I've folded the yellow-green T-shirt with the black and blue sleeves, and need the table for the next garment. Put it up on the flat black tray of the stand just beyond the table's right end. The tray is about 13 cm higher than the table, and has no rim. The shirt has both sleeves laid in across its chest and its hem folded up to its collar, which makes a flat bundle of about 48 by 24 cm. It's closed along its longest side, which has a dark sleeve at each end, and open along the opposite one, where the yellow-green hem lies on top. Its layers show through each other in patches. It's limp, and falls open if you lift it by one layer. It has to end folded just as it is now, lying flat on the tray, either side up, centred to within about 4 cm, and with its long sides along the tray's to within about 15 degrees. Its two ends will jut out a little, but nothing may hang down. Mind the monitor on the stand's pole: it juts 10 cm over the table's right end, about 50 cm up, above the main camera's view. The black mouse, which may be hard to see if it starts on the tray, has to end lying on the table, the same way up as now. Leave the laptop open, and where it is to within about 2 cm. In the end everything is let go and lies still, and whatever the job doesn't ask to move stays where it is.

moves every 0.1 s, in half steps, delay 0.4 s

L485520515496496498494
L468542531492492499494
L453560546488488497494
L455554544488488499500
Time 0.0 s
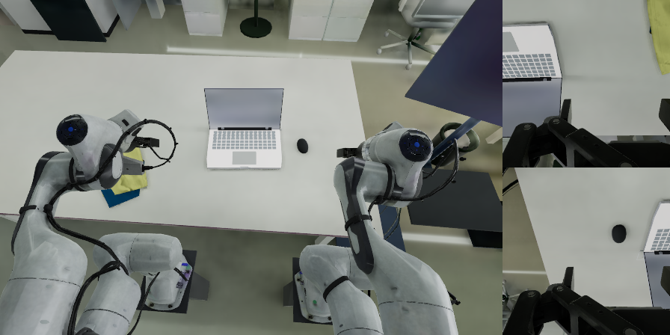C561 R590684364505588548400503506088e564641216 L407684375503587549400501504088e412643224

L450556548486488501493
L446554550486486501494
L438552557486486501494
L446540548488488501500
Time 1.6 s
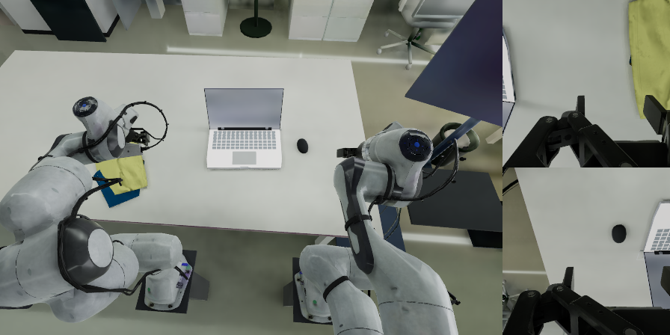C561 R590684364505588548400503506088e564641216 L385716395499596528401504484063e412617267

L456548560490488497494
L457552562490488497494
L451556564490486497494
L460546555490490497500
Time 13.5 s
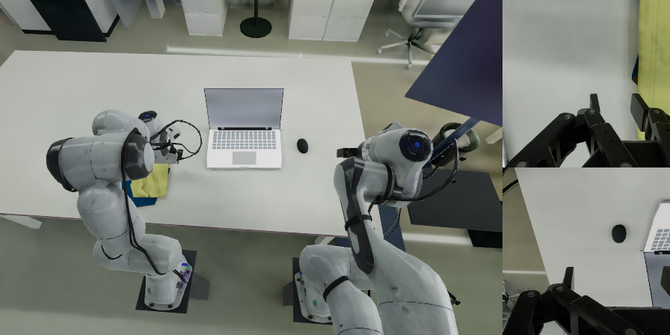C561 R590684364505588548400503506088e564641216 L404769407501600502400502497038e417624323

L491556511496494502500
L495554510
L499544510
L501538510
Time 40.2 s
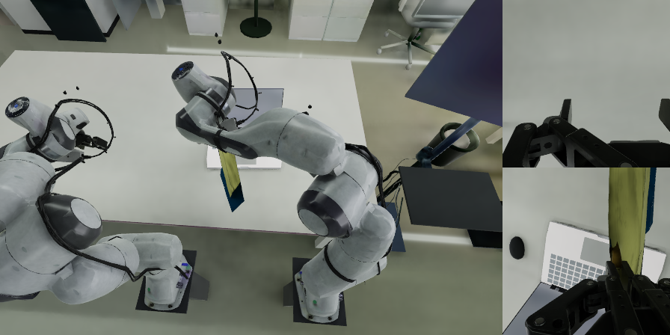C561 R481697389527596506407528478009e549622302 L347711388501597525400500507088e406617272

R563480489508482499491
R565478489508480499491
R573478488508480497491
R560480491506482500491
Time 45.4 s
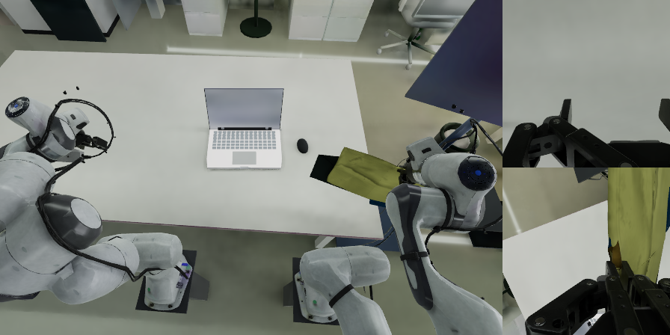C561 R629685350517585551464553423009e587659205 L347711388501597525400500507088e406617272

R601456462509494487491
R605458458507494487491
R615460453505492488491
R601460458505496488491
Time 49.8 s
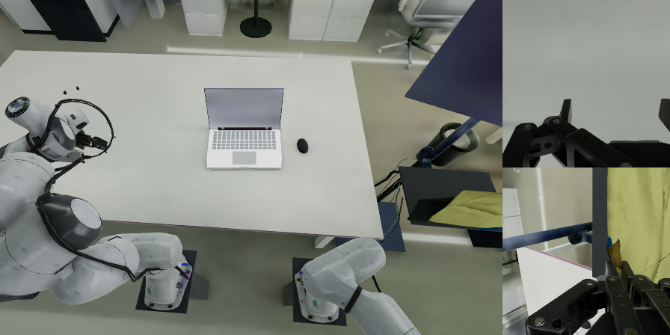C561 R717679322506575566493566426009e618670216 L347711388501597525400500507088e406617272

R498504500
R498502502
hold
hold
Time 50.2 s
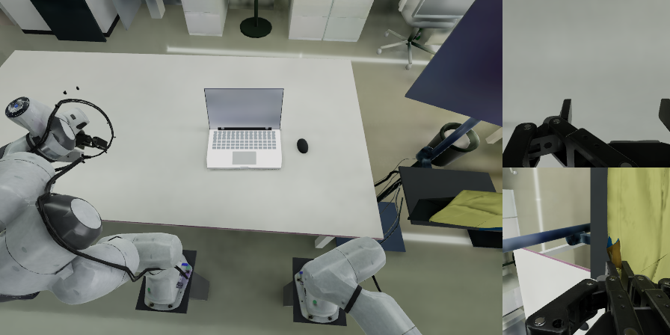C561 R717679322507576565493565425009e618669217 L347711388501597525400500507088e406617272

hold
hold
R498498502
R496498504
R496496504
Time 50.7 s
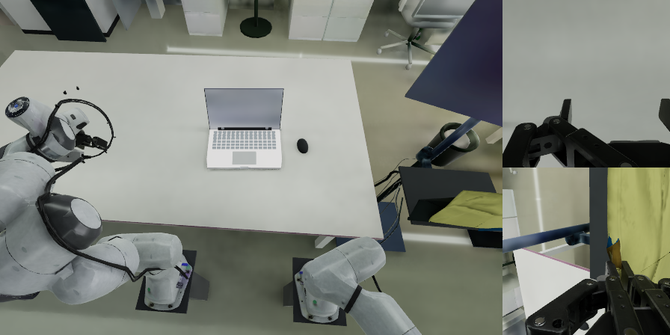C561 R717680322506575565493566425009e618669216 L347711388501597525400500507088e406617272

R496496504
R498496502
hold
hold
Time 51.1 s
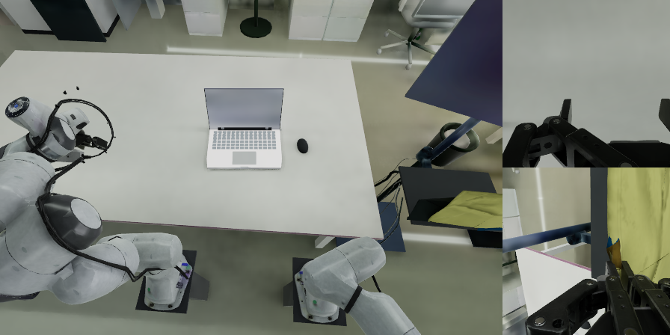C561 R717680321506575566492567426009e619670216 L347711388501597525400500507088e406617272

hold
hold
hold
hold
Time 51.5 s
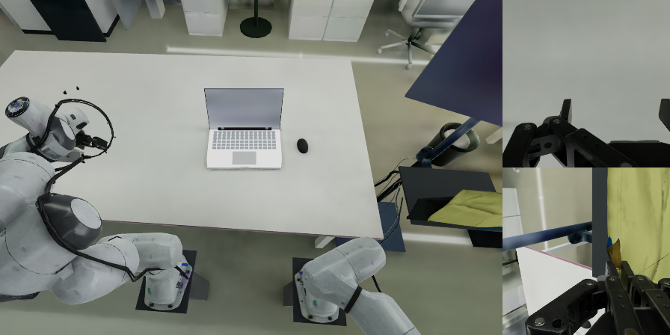C561 R717679322506574567493567426009e619670216 L347711388501597525400500507088e406617272

R502522520502500500491
R501542542
R502550550504500500491
R505554568506498500491
R508550580506498500491
R510542577506498502491
R510540581506500502491
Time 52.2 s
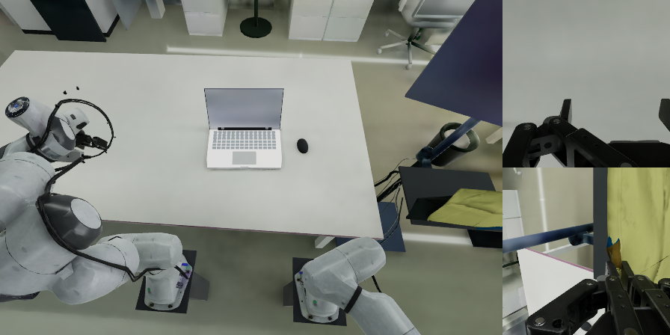C561 R717681324507574567493567426009e619671216 L347711388501597525400500507088e406617272

R514540583
R514538577504500500491
R516546577
R518554575502500500491
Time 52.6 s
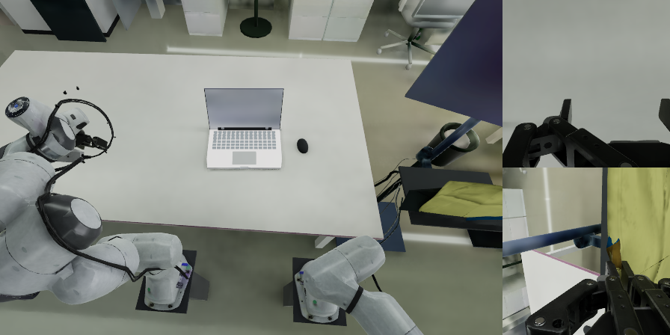C561 R717688336507572569493570429009e622674218 L347711388501597525400500507088e406617272

R517558569
R517564569502500500491
R517568567
R519566563
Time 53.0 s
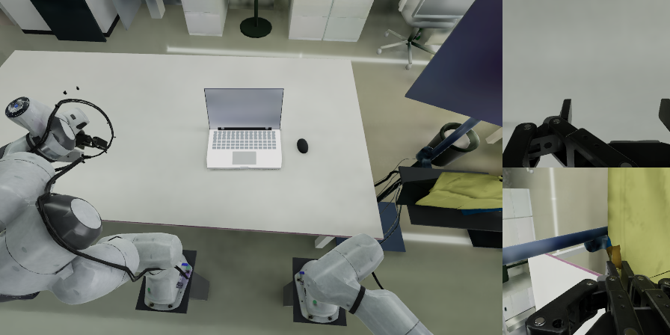C561 R717693348507569572493572431009e628676222 L347711388501597525400500507088e406617272

R519570563
R523572560
R524572554
R528578550
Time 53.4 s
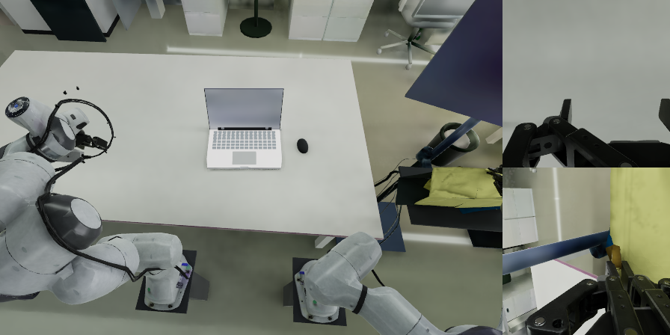C561 R718701360507568573493573432009e633678227 L347711388501597525400500507088e406617272

R532582548492502501491
R533576538492502501491e528496550
R535578535488502501491e526492554
R537582531486502499491
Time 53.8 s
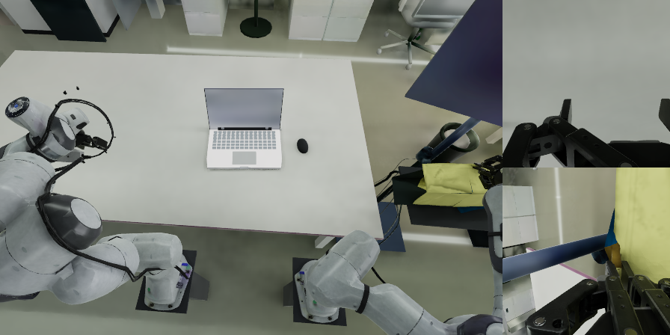C561 R717710369506568573494574433009e637681232 L347711388501597525400500507088e406617272

R538574519484502497491
R537588509476502498491
R540588501474504498491
R542568495476504498491
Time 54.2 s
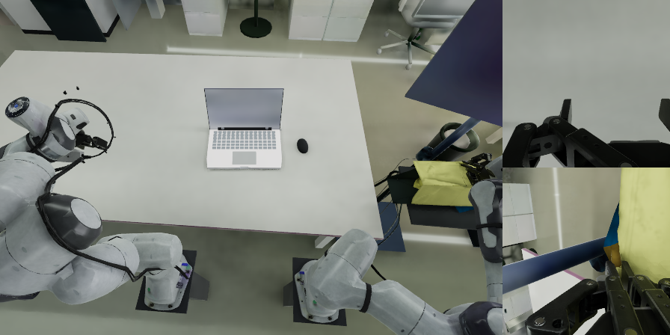C561 R717721379505568573493574433009e641684239 L347711388501597525400500507088e406617272

R543554491476504496491
R543544485478504496491
R542540479478504496491
R542532475478504496491
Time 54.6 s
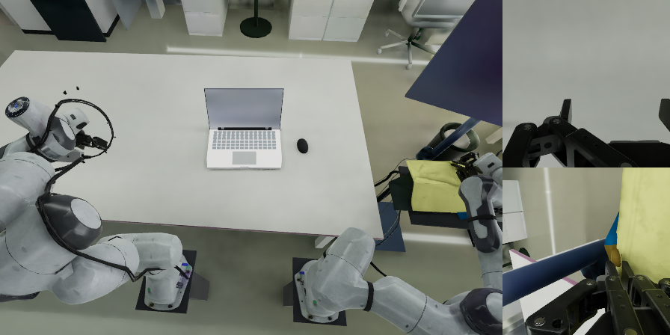C561 R716731385503571570493570429010e644685245 L347711388501597525400500507088e406617272

R542528471480504496491
R542524471479504494491
R540524469479504494490
R540524469479504494491
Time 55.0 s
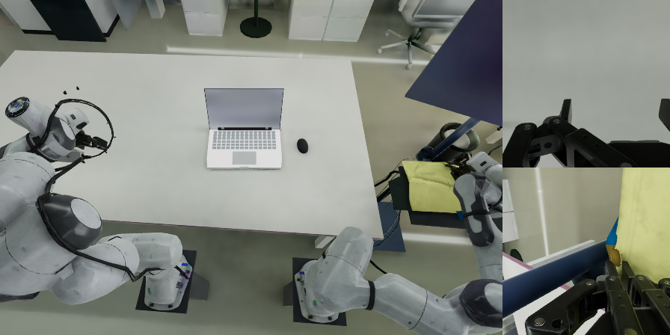C561 R717739388502574567493567426010e646686249 L347711388501597525400500507088e406617272

R540524469482504495491
R542520467482506495491
R542514467482504495491
R541514465481504493491
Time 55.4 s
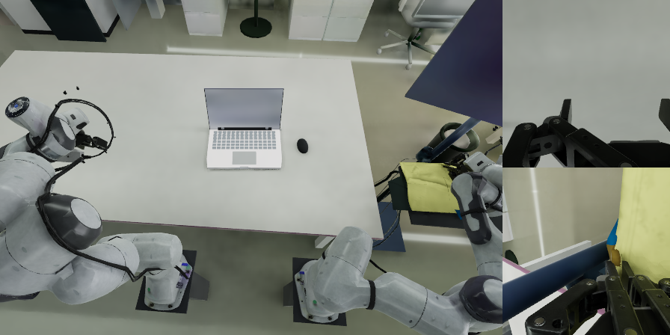C561 R717742388502576565492565425010e646686251 L347711388501597525400500507088e406617272

R539514465481504493491
R539512465483504493491
R539512465483504493491
R537512465484504495491
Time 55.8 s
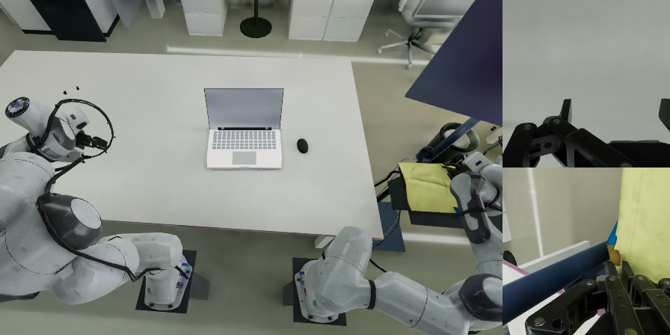C561 R717743389502576564492564424010e647687252 L347711388501597525400500507088e406617272

R530510468484502495491
R518510475488502497491
R511510481492500497491
R505508488
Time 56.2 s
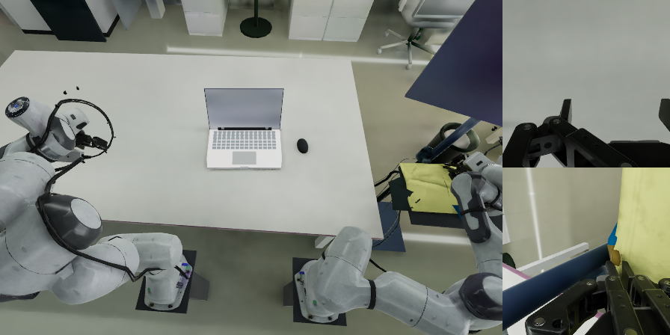C561 R718744388503577564492564423010e647686252 L347711388501597525400500507088e406617272

R499508492
R500508494
R500506494
R500506494
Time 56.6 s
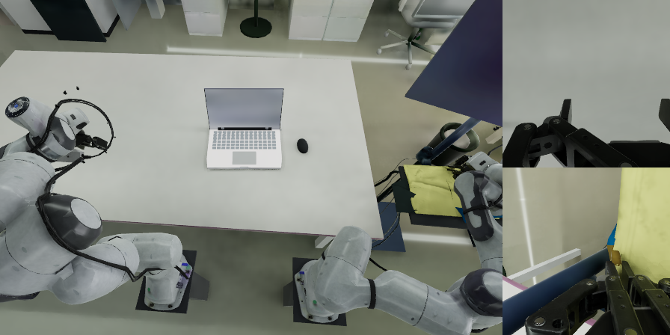C561 R722744385506580559492559420009e647683253 L347711388501597525400500507088e406617272

R498506494
R498506494
R498506494
R498506494
R498506494
R498506494
R498506494
R498502500500498502514
R498498506500498502514
R498494506500498502514
R498492502500500502505
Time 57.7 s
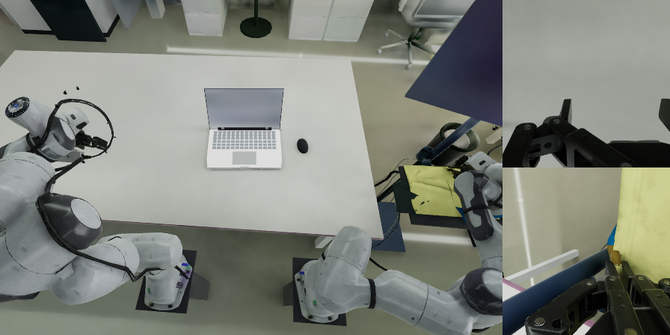C561 R722744385506581558492559419009e647682254 L347711388501597525400500507088e406617272

R495452486
R490410477
R469398460502500504514
R448398450504500504514
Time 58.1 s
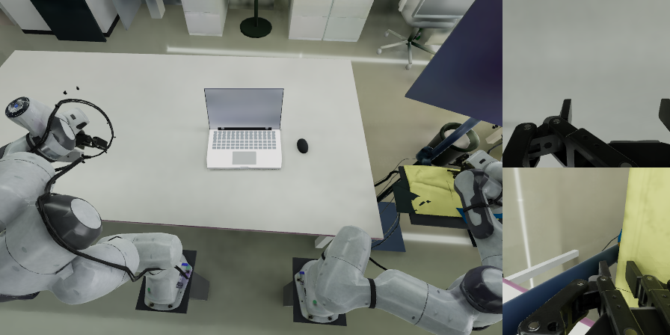C561 R722744386506581558493559419023e647682255 L347711388501597525400500507088e406617272

R426410446506498504514
R407422445508498503514
R399428446510496503513
R396430448510496503512
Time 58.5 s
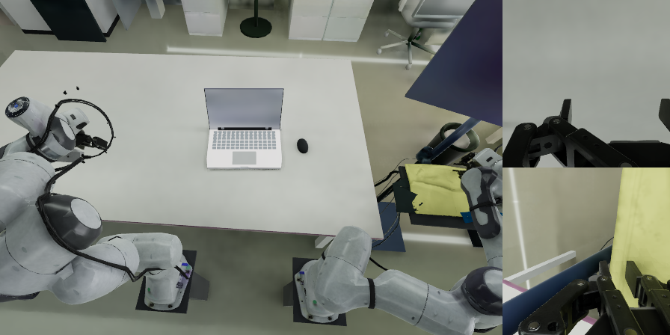C561 R723738383507583556492556418023e646679254 L347711388501597525400500507088e406617272

R396428450510496503514
R398424450510498503513
R400422450510498501513
R402422449508498501514
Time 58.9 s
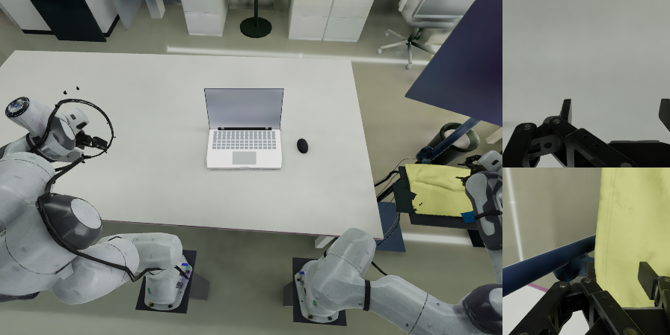C561 R715729373507583555492555417049e640672242 L347711388501597525400500507088e406617272

R402422449508498501513
R408424453508498501512
R425434468510498499500
R434440473510498499513
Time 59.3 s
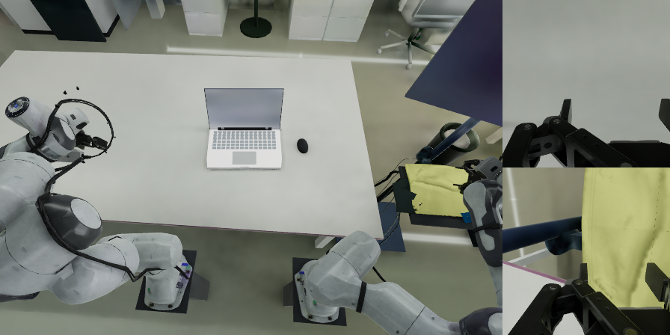C561 R705723364506583555492556417063e632669231 L347711388501597525400500507088e406617272

R440442481510498499513
R443442484510498499513
R447440488510498499500
R453442490510498499500
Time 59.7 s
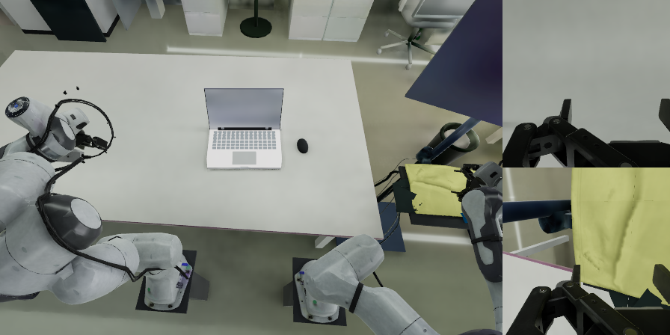C561 R695718356506583555492555417075e624667223 L347711388501597525400500507088e406617272

R457446493510498499500
R460448495512498499500
R462448497512498499500
R462448497512498499500
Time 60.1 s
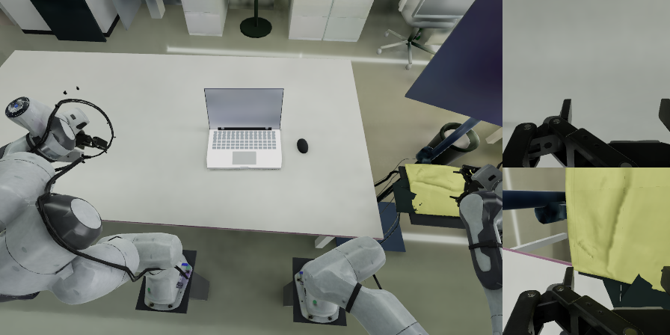C561 R691715352505584554492555417088e619666219 L347711388501597525400500507088e406617272

R462446497512498499500
R466448501512498499500
R470450504514498499500
R473452508514498499500
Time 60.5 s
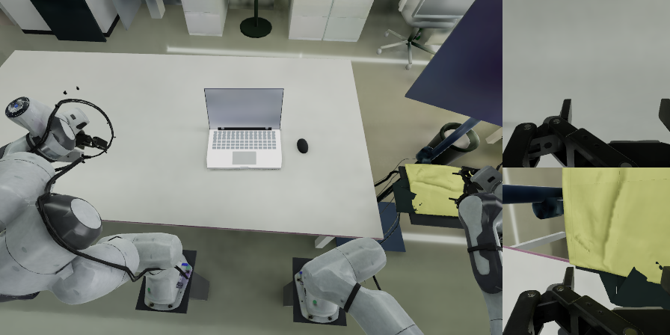C561 R688714350505584554492554416088e617665217 L347711388501597525400500507088e406617272

R475452510514498499500
R475452510514498499500
R477452510514498499500
R479458510512498499500
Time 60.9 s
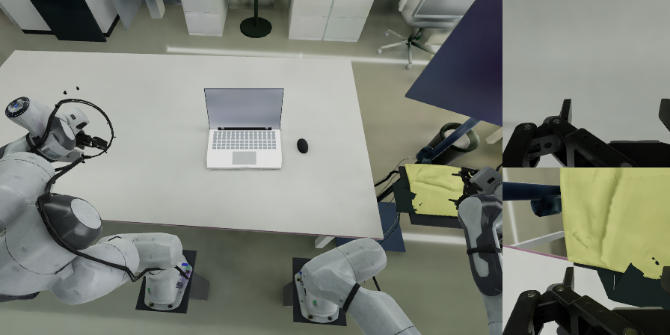C561 R687714348505584554492554416088e615665216 L347711388501597525400500507088e406617272

R487472507510500499500
R490486507508500501500
R496494506508500501500
R499498508506498502500
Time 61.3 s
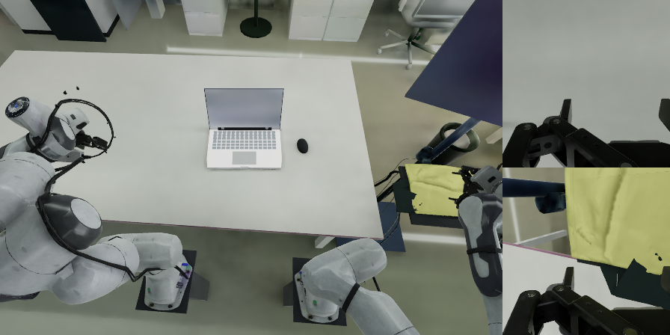C561 R686711349505584555492555417088e615664216 L347711388501597525400500507088e406617272

R500500506
R502502504
R504504504
R504506502
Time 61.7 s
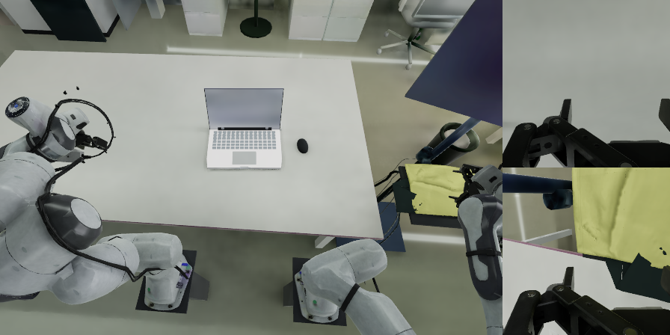C561 R684708349506582557492557418088e613665214 L347711388501597525400500507088e406617272

R506506502
R504506502
R506504502
R506502502
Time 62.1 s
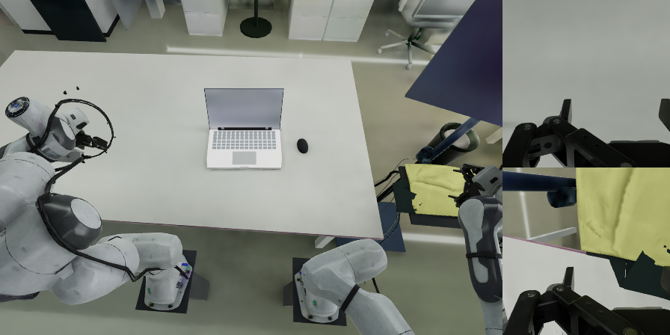C561 R683707349505580559492559420088e613667213 L347711388501597525400500507088e406617272

R506500502
R508500499
R508500497
R508500497
R508500497
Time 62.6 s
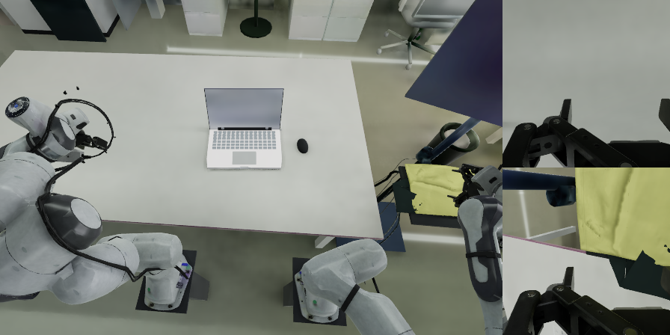C561 R683708350504581559492559420088e613667213 L347711388501597525400500507088e406617272

R508502497
R506502498
R504502500
hold
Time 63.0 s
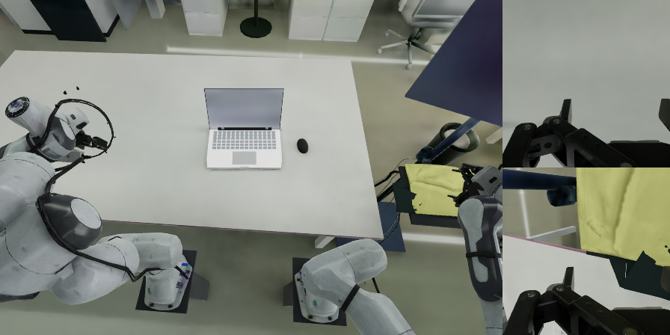C561 R683707350504580559492559420088e614667213 L347711388501597525400500507088e406617272

hold
hold
hold
hold
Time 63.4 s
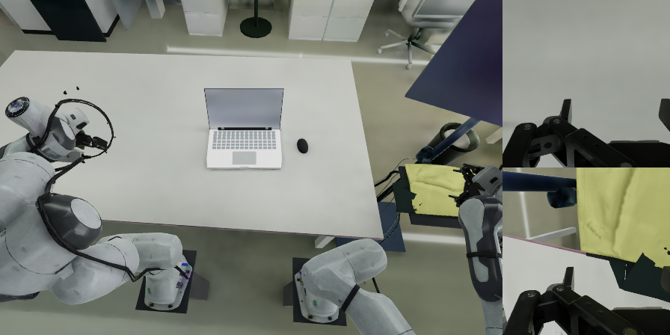C561 R684707350505581559493559420088e614667214 L347711388501597525400500507088e406617272

hold
hold
hold
hold
hold
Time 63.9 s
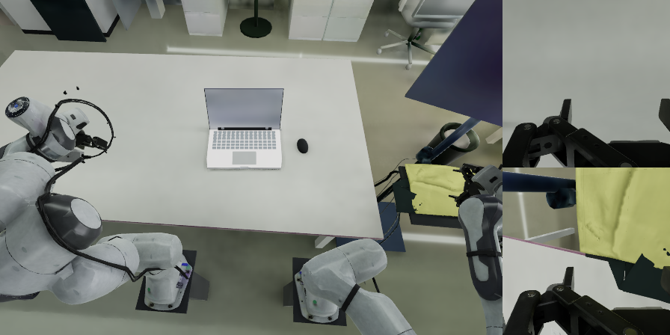C561 R684708350505581558493559419088e614667214 L347711388501597525400500507088e406617272

hold
hold
hold
hold
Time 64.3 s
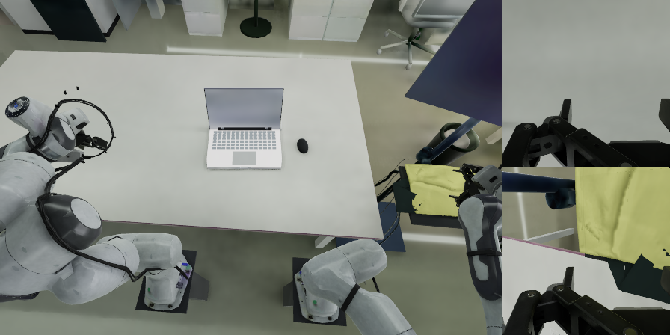C561 R684708350505581558493558419088e614666214 L347711388501597525400500507088e406617272

hold
hold
hold
hold
